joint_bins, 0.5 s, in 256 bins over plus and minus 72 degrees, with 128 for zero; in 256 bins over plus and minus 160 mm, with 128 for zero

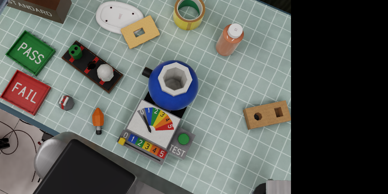R joints 30 -49 -2 -110 -63 50 -40, 342 -359 120, 0 0 -100, 92 39 0, 25, tips -13 72 145, -28 112 142, -27 76 81, -46 83 80, -63 89 75. L joints -52 -63 -9 -58 2 14 67, 540 513 194, 0 1 -100, 99 17 0, 19, tips 13 74 141, 28 110 138, 26 80 79, 43 81 74, 61 89 69. Camera 230 -36 1109, 19 10 -98, 47 -88 0

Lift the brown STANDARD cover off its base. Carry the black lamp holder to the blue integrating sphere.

128 128 128 128 128 128 128 0 128 128 128 128 128 128 128 128 128 128 128 128 128 128 128 135 111 119 141 142 130 126 0 128 128 128 128 128 128 128 128 128 128 128 128 128 128 128
